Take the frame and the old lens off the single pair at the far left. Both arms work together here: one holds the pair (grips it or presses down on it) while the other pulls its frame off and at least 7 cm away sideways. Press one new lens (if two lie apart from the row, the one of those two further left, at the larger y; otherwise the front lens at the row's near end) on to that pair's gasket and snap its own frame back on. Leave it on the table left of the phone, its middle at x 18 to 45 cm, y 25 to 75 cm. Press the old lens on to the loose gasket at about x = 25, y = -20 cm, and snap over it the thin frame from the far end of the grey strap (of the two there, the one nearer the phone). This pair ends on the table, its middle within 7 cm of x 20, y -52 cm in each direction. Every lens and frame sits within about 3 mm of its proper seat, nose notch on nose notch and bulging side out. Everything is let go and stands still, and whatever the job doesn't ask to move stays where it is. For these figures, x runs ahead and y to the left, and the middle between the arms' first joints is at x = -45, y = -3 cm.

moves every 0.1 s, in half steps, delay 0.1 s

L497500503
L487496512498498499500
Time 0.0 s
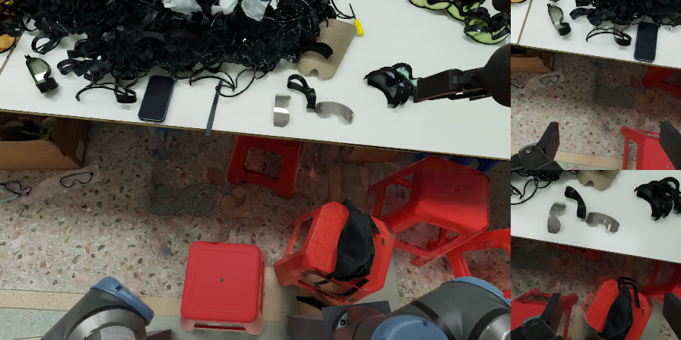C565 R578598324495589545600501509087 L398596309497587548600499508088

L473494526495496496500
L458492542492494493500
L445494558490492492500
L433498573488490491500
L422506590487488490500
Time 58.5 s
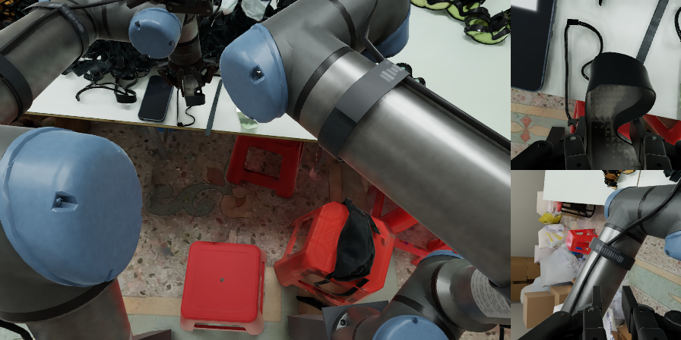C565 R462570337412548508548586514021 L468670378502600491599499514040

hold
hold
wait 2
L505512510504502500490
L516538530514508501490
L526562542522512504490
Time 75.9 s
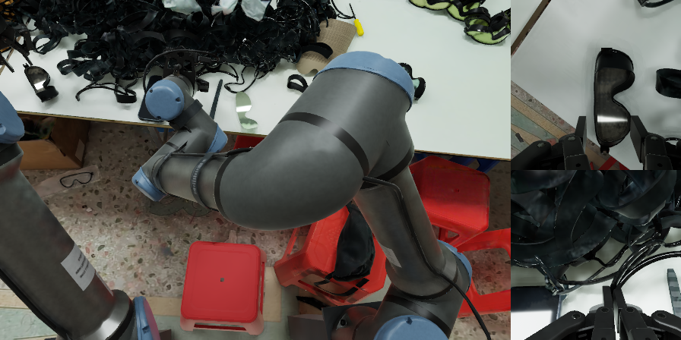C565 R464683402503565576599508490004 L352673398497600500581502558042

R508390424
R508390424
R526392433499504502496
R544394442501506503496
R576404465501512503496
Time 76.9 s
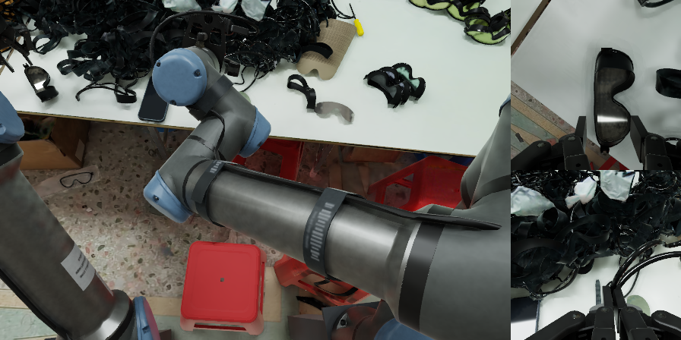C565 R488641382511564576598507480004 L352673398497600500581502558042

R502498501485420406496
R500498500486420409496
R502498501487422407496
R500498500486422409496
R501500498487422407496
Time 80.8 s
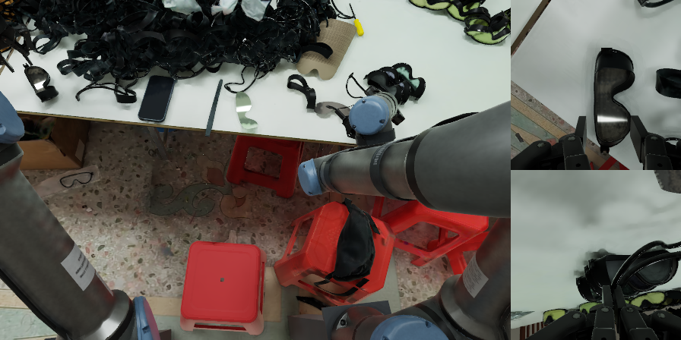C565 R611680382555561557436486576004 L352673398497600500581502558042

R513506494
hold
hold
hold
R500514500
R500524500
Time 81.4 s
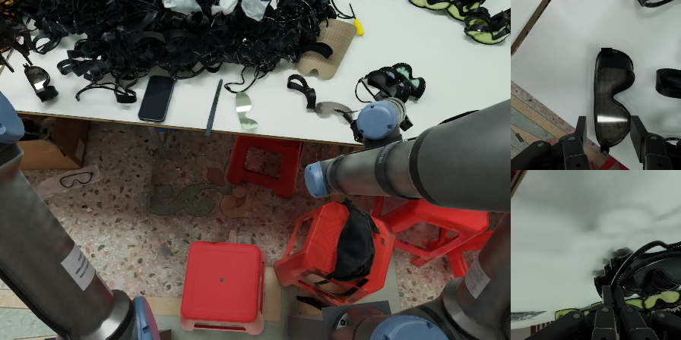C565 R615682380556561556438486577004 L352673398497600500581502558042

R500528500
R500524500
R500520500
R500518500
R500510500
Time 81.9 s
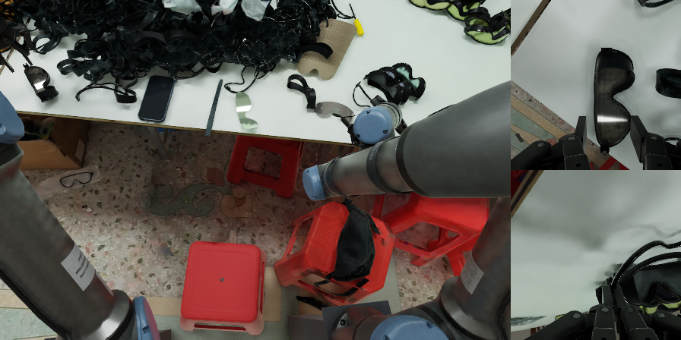C565 R615687380556561556438486577004 L352673398497600500581502558042

R500504500
R500500500500500500518
R500500500500500500518
R500500500500500500518
R500500500500500500506
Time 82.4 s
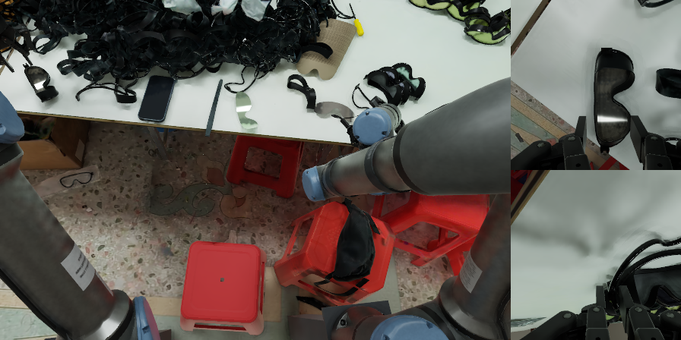C565 R615688380556561556438486577018 L352673398497600500581502558042

R484484485
R470468471
R457442466497500501500
R458432475494500504500
R465412501487502512508
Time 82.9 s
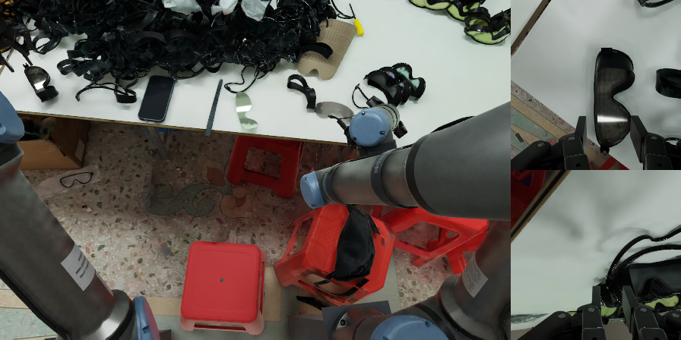C565 R610682376556562555438487578022 L352673398497600500581502558042

R474404524481504516508
R480392541478506519518
R480394541476506518510
R482394542475506520520
R482394542475504520510
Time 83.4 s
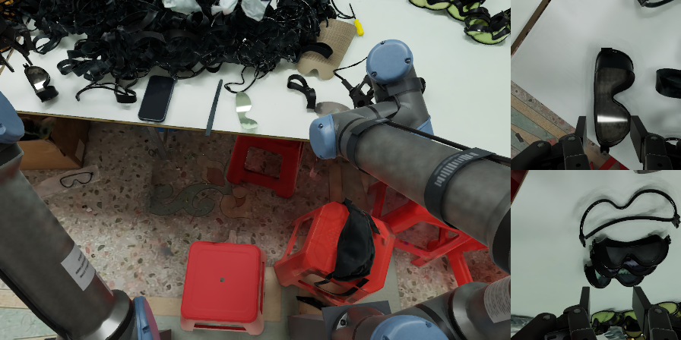C565 R604660382549577541442493581040 L352673398497600500581502558042

R482394542475504520520
R480394541476504518511
R480394541476506518519
R480398541476506518511
R488436525484504513509
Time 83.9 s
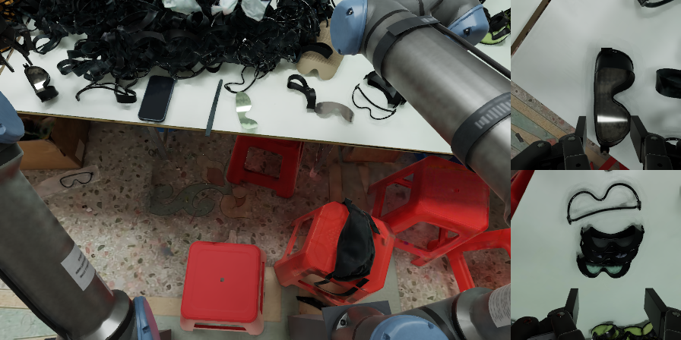C565 R599635392537590523446501584065 L352673398497600500581502558042

R496474511493502506500
R501504498
hold
hold
L532494506502498501500
L614482521505494504500
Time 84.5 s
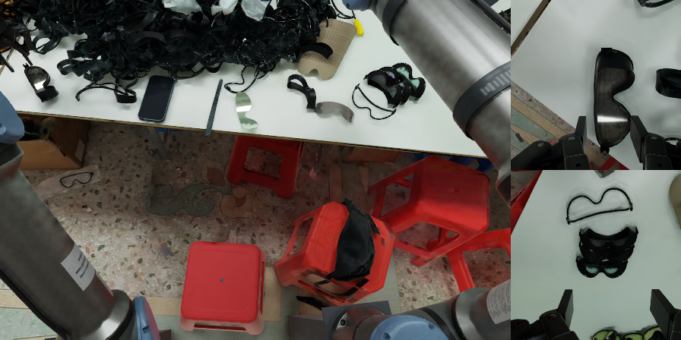C565 R598630394534592518447503585069 L353673398497600500581502558042

L721466528508490507500
L797456519512486509500
L706470505509490505500
L699472489509490504500
L687474478509492504500
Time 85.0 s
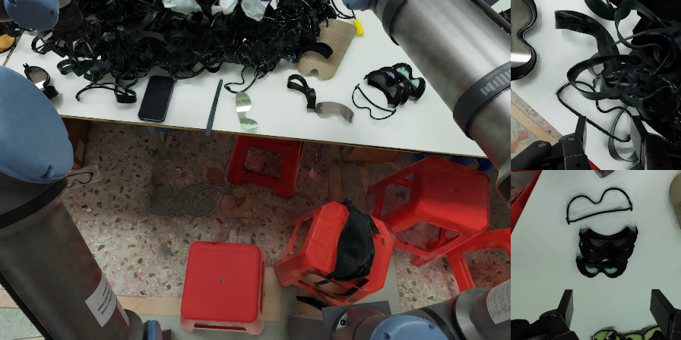C565 R598630394534592518447503585069 L398667401492600506577502564042

L693474472509492504500
L587488485504496501500
L520498497
hold
hold
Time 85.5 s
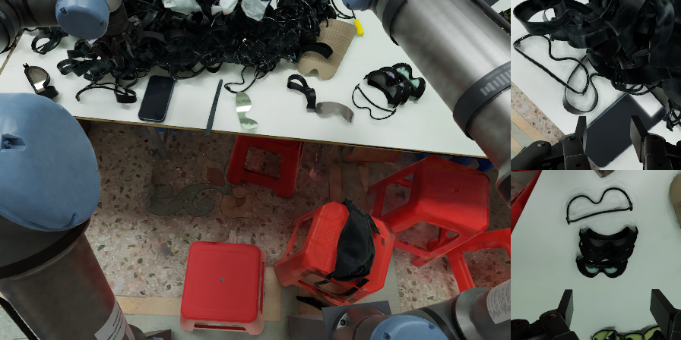C565 R598630394534592518447503585069 L424663398491599510574500567042

hold
hold
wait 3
L518504503
L567514509504496500500
L638528515509494499500
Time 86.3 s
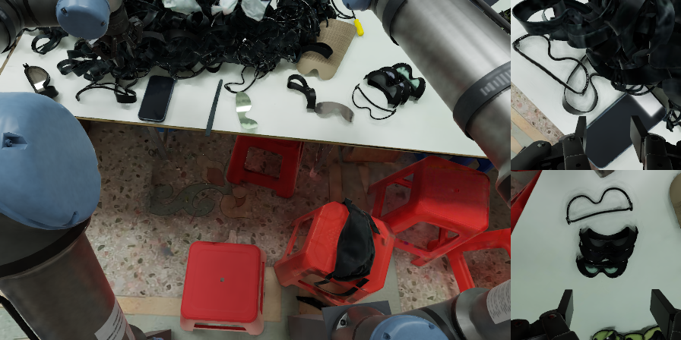C565 R598630394534592518447503585069 L425664398491599510574500568042

L698542515513490499500
L735550503513490499500
L745552488514488497500
L731546474512490496500
L689538470511492494500
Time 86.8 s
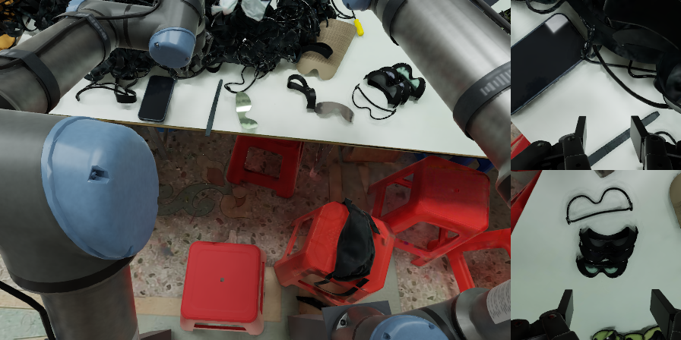C565 R598630394534592518447503585069 L471673399491598519568492573042

L625526476508494497500
L558512488
L515504495
hold
hold
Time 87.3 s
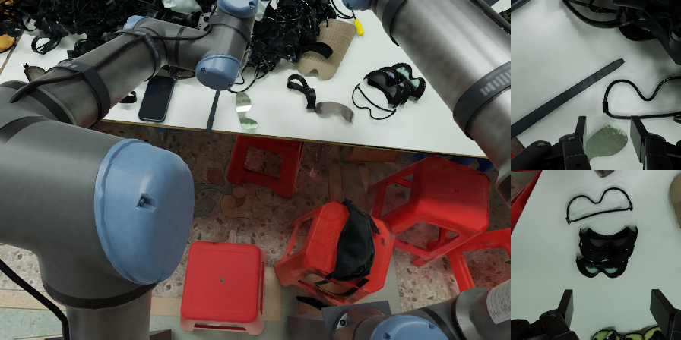C565 R598630394534592518447503585069 L492677396492597523565488575042

hold
L499510502500500500492
L499520504500500500492
L498530506500500500485
L495530507500500500492
L493530506500500500488
L493530506500500500494
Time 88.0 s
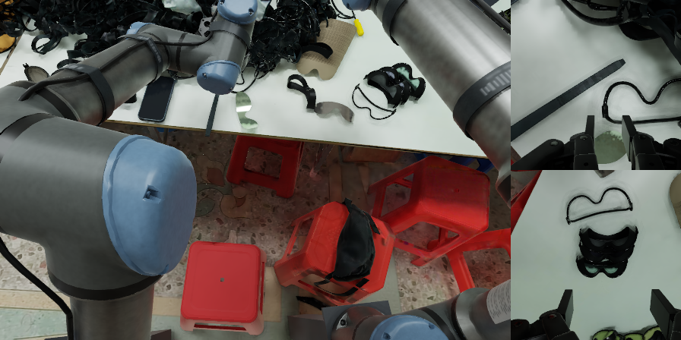C565 R598630394534592518447503585069 L492682397492597523566487574026

L496528505498500499495
L496526505
L498522506
L497520507
L499514504500500500479
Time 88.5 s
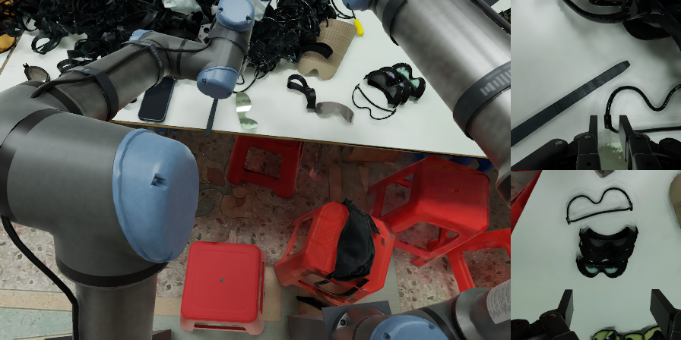C565 R598630394534592518447503585069 L491687398493597522565488575021

L497506503500500500479
L497500501500500500480
hold
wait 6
L493498497500506500498
L485494494500512500498
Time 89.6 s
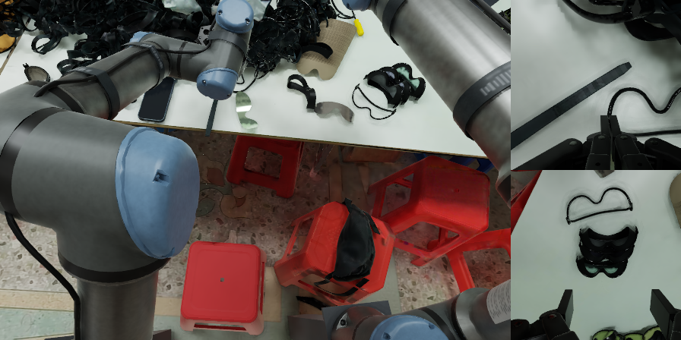C565 R598630394534592518447503585069 L491688398493597522566488574002

L478494491500516500498
L477494493502516501498
L477496493502514501498
L478496491502514501498
L479498492501514498498
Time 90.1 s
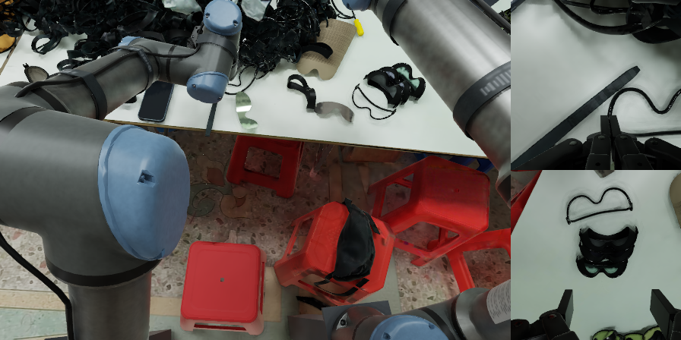C565 R598630394534592518447503585069 L486688397495597523574488566002

L481502493501514498498
L490500498500508500498
L496498499
L500496500500500500517
L503498499500500500517
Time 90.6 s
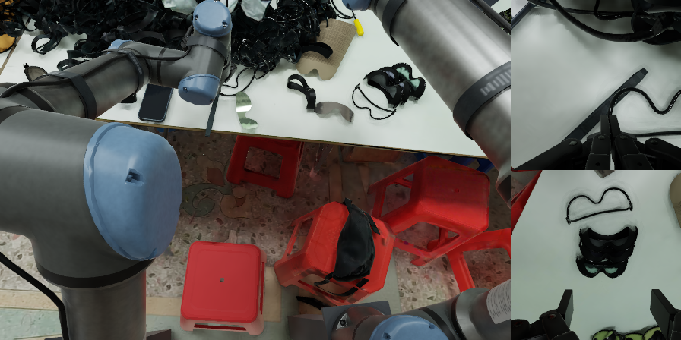C565 R598630394534592518447503585069 L483688396497597523578488561002

L503498499500500500517
hold
L505470498
L505440498
L527418487501500498510
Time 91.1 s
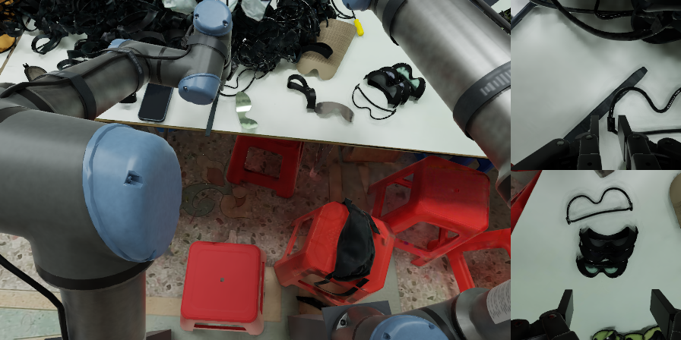C565 R598630394534592518447503585069 L483686395497597523578488561019

L545418477501500498510
L564422467500500500522
L564422467502500501513
L542450480502500501512
L516476491
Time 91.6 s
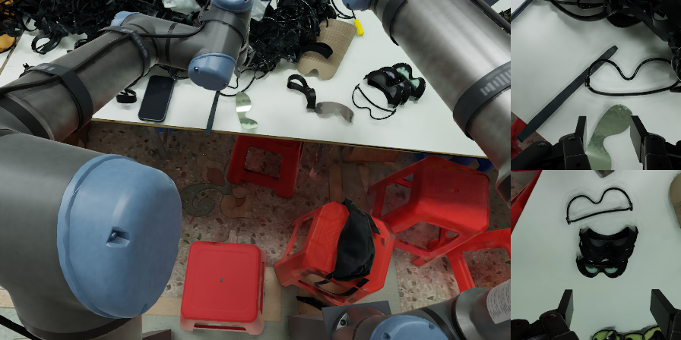C565 R598630394534592518447503585069 L494669390497597524578488561042

hold
hold
hold
L532508506504510501500
L616526517514538503500
L724550520528570506500
